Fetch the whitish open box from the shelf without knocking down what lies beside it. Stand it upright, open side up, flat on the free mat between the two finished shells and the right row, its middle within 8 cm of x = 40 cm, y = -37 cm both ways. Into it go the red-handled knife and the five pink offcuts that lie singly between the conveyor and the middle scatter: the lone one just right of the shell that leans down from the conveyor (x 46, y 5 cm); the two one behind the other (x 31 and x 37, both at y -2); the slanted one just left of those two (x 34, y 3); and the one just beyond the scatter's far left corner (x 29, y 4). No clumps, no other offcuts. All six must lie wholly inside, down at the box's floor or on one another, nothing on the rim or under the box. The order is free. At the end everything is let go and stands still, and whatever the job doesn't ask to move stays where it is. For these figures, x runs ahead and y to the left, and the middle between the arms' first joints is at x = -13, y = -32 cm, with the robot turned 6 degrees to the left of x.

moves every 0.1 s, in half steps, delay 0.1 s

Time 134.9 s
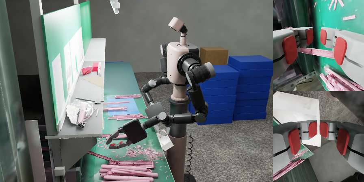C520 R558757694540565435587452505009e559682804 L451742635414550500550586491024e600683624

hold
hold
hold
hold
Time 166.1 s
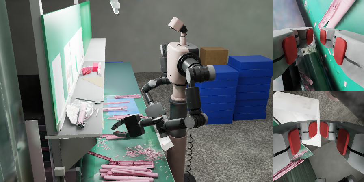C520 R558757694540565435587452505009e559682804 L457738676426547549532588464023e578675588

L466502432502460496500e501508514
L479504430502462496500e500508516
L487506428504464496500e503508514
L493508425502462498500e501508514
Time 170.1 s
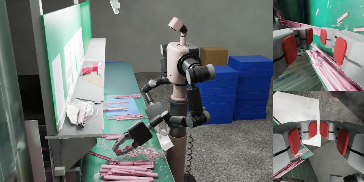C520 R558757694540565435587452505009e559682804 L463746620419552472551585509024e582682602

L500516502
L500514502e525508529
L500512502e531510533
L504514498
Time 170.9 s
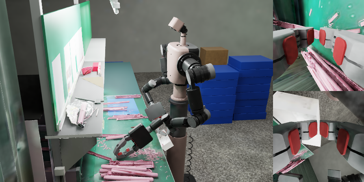C520 R558757694540565435587452505009e559682804 L464752621419552472552585509023e587683608

L502506498
L500506500
L500506502
L500506502
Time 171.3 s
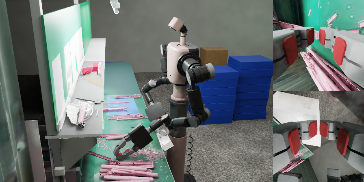C520 R558757694540565435587452505009e559682804 L464753621419552471552585508020e588684610

hold
L498502500
L498504500e505502513
L500504502e505502513
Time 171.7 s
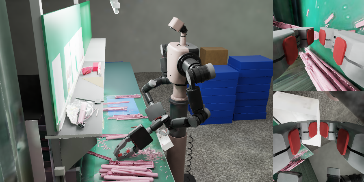C520 R558757694540565435587452505009e559682804 L464755621419552472552585509021e588684610

L500502500
L500504502
L500504500
L498504500
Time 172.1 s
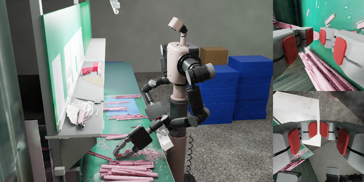C520 R558757694540565435587452505009e559682804 L464755621419552471552585509023e588684612

L498504502
L500504502
L500504500
hold
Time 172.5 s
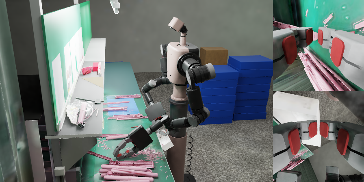C520 R558757694540565435587452505009e559682804 L464756621420552471552585508022e588684612

hold
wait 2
L495500506
L491500513
L490498519498500502500
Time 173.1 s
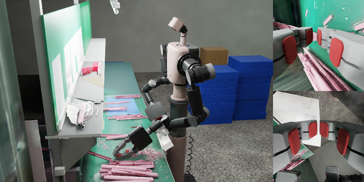C520 R558757694540565435587452505009e559682804 L463757622420552471552585509022e587684613

L492498525498500504500
L494500520
L495500512500506502500
L495500508500510502500
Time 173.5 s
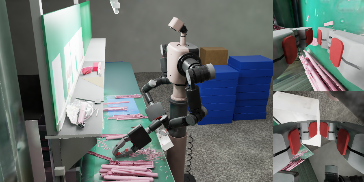C520 R558757694540565435587452505009e559682804 L462756626418550471550586507023e585684615

L497500506500512500500
L498500504500512500500
L496500504500512500500
L495500506500512500500
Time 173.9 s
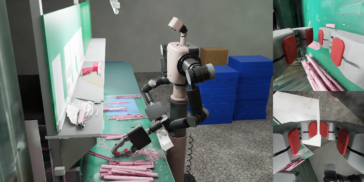C520 R558757694540565435587452505009e559682804 L460756628416549478550587504023e586684610

L498500504498512500500
L498500504498512500500
L497500506500512500500e510494475
L497500506500512500500e510494477
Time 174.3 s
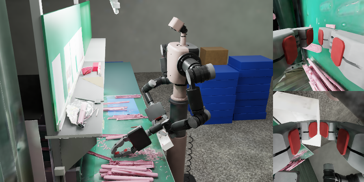C520 R558757694540565435587452505009e559682804 L459756629414549487550587498023e586682603

L498500502500512498500
L498500504500512498500
L498500504498512498500
L498500504498512496500
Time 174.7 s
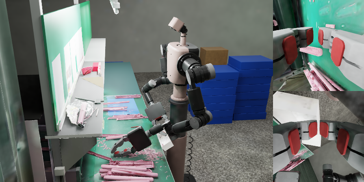C520 R558757694540565435587452505009e559682804 L459756631414551495551586494023e587680597

L497500506500512496500
L497500506500512498500
L497500506498512498500
L497500506498512496500
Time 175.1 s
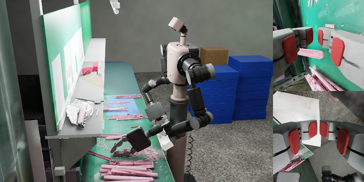C520 R558757694540565435587452505009e559682804 L459756632415552502552585490023e587678592

L497500506500512496500
L497500506500512498500
L499500510498506500500
L503500514
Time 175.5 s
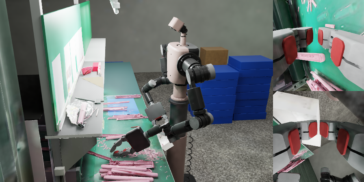C520 R558757694540565435587452505009e559682804 L458756634417555510553583485023e585675587

L504500518500498500500
L504500518500496500500
L504500518500496502500
L504500518502496502500e513516531
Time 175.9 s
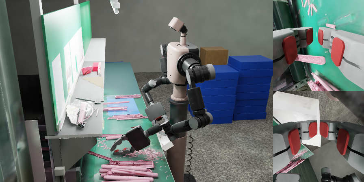C520 R558757694540565435587452505009e559682804 L458756637416554508553584485023e585677590

L502500518e513514529
L502500516500496500500
L502502516
L502502520
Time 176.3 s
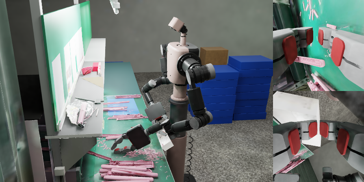C520 R558757694540565435587452505009e559682804 L459756641416553506552584487023e587680596

L502500520500504500500
L502502520500506498500
L502502520500506498500
L502502520500508498500
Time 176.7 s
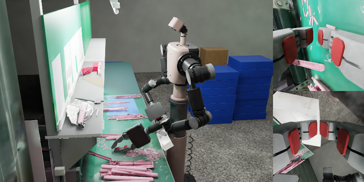C520 R558757694540565435587452505009e559682804 L459756645416554508553584486023e586680597

L500504518498510498500
L500502516498510498500e502500498
L501500514500510496500e502498496
L501502512500508496500
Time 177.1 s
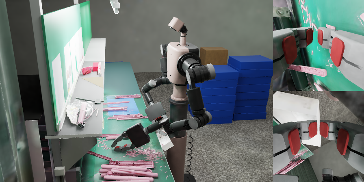C520 R558757694540565435587452505009e559682804 L459756649418555514553583481022e585680596

L502502516498510498500
L502502516498514498500
L502502516500514498500
L503502514500514500500
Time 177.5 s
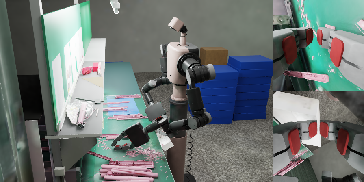C520 R558757694540565435587452505009e559682804 L460757653421557521553582477022e583678593

L503502514500514500500
L503502514498512500500
L504502517500514500500
L504500517500514500500
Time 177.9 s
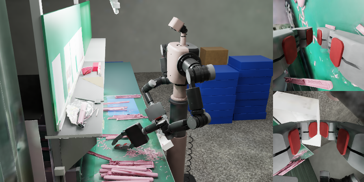C520 R558757694540565435587452505009e559682804 L460757657423557529550582471022e582676589

L505502511498512500500
L505502513500514500500e504500498
L501500506500508500500e508502503
L502502504500506500500
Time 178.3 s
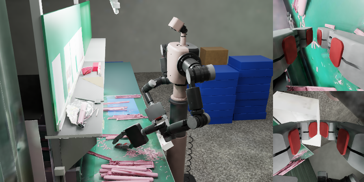C520 R558757694540565435587452505009e559682804 L461757659427557536547582466022e581675588

L505502513500510500500
L503502508500508500500
L505502509500508502500
L503500506500508502500
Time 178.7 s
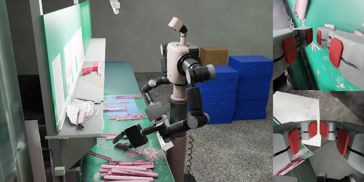C520 R558757694540565435587452505009e559682804 L462757661429557541545582464022e582676589

L505502507500506500500e509506511
L503500506500506502500
L505502507504504500500
L502502502502504500500
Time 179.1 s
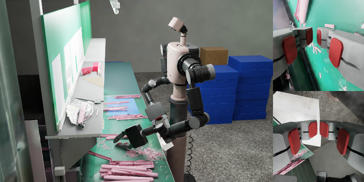C520 R558757694540565435587452505009e559682804 L463757663430556544542582462022e585677591

L504502504500504500500
L504500504500504502500
L502500504500506502500e508508519
L502502502
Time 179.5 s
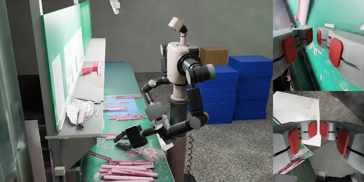C520 R558757694540565435587452505009e559682804 L463757664431555548540583461022e586678593

hold
L502500502500504500500
L504500504
L502500502502504502500
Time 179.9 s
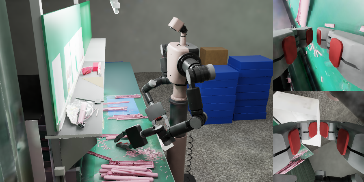C520 R558757694540565435587452505009e559682804 L464757665432555549539583460022e586679594

L504502504e505504513
L500502500500502500500
L503500506500506500500
L504500502
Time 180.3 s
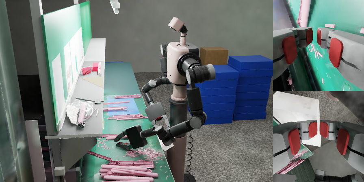C520 R558757694540565435587452505009e559682804 L464757666434554552537584460023e586679595

Le503504510
Le503504510
hold
hold
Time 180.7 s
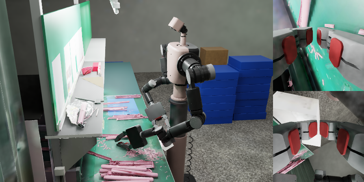C520 R558757694540565435587452505009e559682804 L465757666434554553536584459022e586679596

hold
L507500509502508500500
L513500515502514502500
L511500511502512502500
L511500509502510502500
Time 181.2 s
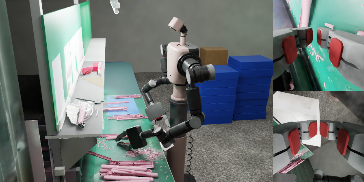C520 R558757694540565435587452505009e559682804 L466757668437553557533585458023e585679597

L513502511502512502500
L515500511504514502500
L513500511504512502500
L515502511502512502500
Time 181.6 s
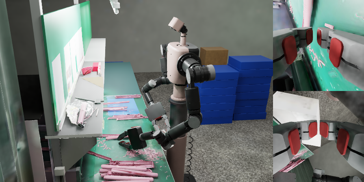C520 R558757694540565435587452505009e559682804 L469757670441550564527586457023e583679597

L513500511500512502500
L511500509500512500500
L511500511500514500500
L509500509500512500500
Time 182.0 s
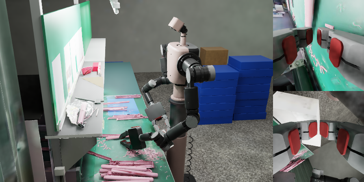C520 R558757694540565435587452505009e559682804 L472757673447549569523587456023e580678597

L511500509500512500500
L515502511500514500500
L517502512500514500500
L517500512500514500500
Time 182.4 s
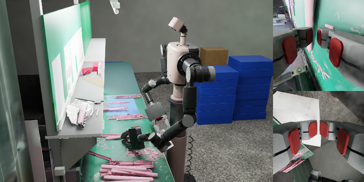C520 R558757694540565435587452505009e559682804 L475757676455548575517587454023e573676595

L517500512500514500500
L521502512500514500500
L521500512500514502500
L523500510498514502500
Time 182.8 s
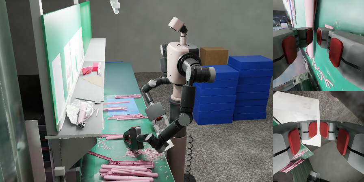C520 R558757694540565435587452505009e559682804 L479756679464548580512587453022e568674595

L516502506498508500500
L515500508500508500500
L523500510500510500500
L519502508500508500500
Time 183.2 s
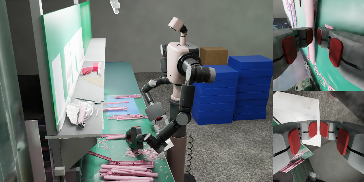C520 R558757694540565435587452505009e559682804 L484756681470548582508587452023e565673595

L520502506500508500500
L523500508500510500500
L527500509500510500500
L518502504500506500500
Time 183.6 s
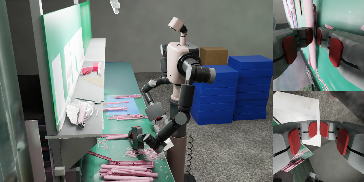C520 R558757694540565435587452505009e559682804 L488756683475548584505587451022e564672595

L518502504500506500500
L524500506500508500500
L527502507500508500500
L516502504
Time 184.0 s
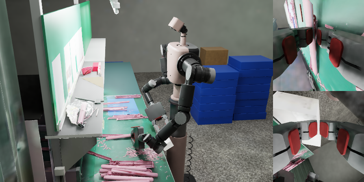C520 R558757694540565435587452505009e559682804 L493756684480548585502587451022e563672594

L518502504498504500500
L525500506498506500500
L527500507500508500500
L518502502
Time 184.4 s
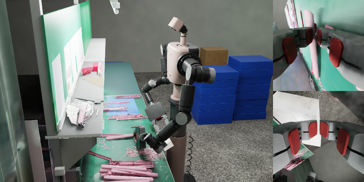C520 R558757694540565435587452505009e559682804 L497756685483549586500587451023e565672593

L518502502500504500500
L526502504500508500500
L528502505500508500500
L516500502
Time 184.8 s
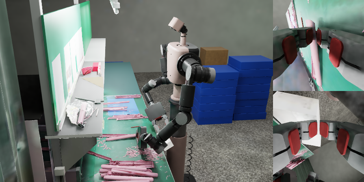C520 R558757694540565435587452505009e559682804 L502757686487548587498587451022e565672593

L520502502500506500500
L526502503500508500500
L526500503500508500500
L518500502
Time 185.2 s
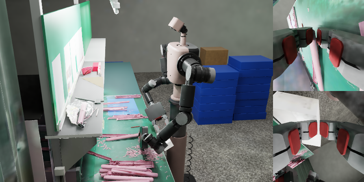C520 R558757694540565435587452505009e559682804 L507757687492548587495587451023e565672592

L516502502500504500500
L526502503500506500500
L528500501500508500500
L518500500
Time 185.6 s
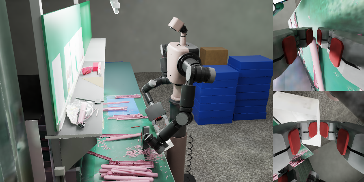C520 R558757694540565435587452505009e559682804 L512757687495548588493587452023e565672592

L518502502500506500500
L526502501500508500500
L526500501500508500500
L518500500
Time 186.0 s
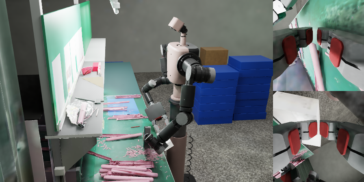C520 R558757694540565435587452505009e559682804 L517757688500548588491587452023e565672591

L518502498498504500500e505496488
L526502499498506500500
L530500499500508500500
L518500500
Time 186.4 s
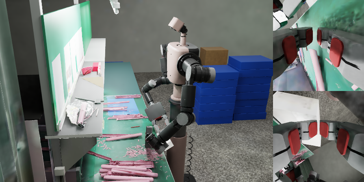C520 R558757694540565435587452505009e559682804 L521757688503548587489587452022e566671590

L518502500500504500500
L524500498500506500500
L528500497500506500500
L518502498
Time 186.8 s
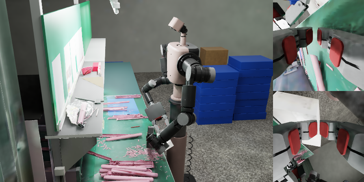C520 R558757694540565435587452505009e559682804 L526757687507548587487587453023e567671589

L518502498500504500500
L524500498500506502500
L528502497
L520502498500502500500
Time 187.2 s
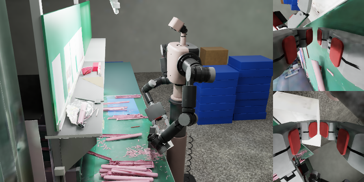C520 R558757694540565435587452505009e559682804 L530756687509548587485587453023e568671588

L518500498500504500500
L524500496
L529502495500504500500
L518502496
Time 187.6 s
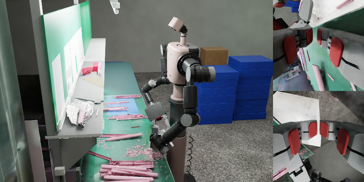C520 R558757694540565435587452505009e559682804 L535757687511548587484587454022e572672586

L517500496
L524500496500502500500
L529502495500504500500
L517502496
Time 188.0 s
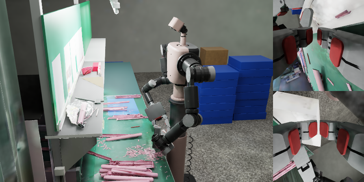C520 R558757694540565435587452505009e559682804 L540757686513548587483587454023e574671585

L506500499
L504500500
L502490498
L500478500
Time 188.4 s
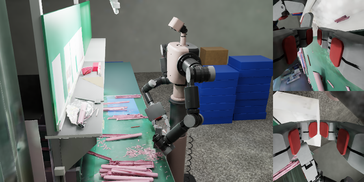C520 R558757694540565435587452505009e559682804 L542756685514548587483587454023e575671584

L498474500
L498472498e498486480
L498474498e496486480
L500474498
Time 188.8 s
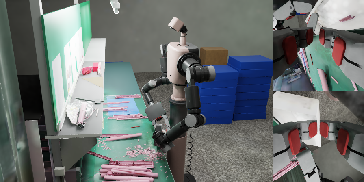C520 R558757694540565435587452505009e559682804 L542752685513548586483587454024e576669580

L498474500
L498476500
L494476499
L492474499
